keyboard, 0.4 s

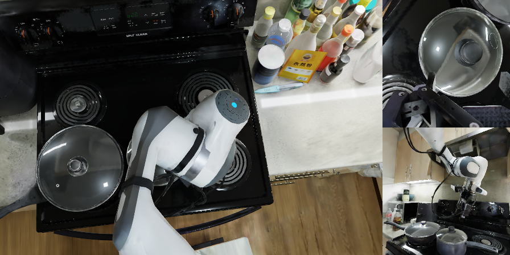R -51 849 170, -36 93 -4, -66 -23 71, 82. Camera 1044, 0 96 26, 100 0 0

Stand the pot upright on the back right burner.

> d34 f7 w9 k8 e14 j6 x6
